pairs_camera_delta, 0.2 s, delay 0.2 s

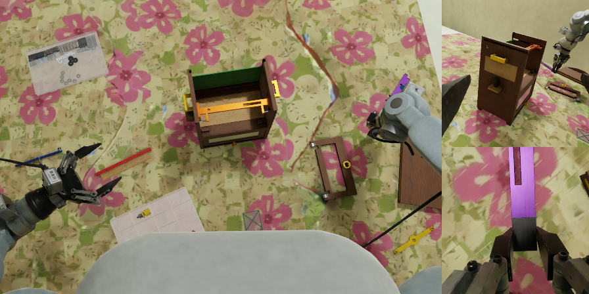R 445 -48 1199, 14 9 99, 83 53 -16, 24. L -247 29 932, 83 -54 17, 56 73 -39, 100. Camera 1200, 0 -26 -97

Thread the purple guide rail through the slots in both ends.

R: position x=-4 y=-25 z=-28 rotation rx=-2.9 ry=-4.8 rz=-16.6 grip=-24 | L: rotation rx=+0.1 ry=+0.0 rz=+0.0 grip=+1
